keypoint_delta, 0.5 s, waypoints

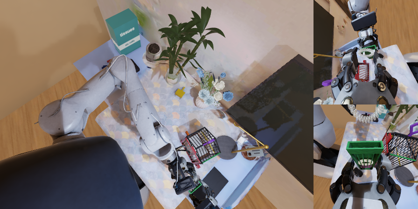R 175 807 -89, -54 30 79, 78 -16 60, 68. L 139 706 -67, 59 50 -64, -81 41 -43, 43. Camera 1020, 0 93 36, 100 0 0

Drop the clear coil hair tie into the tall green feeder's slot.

R500500500512498509487503490 L506514486523468494498482491
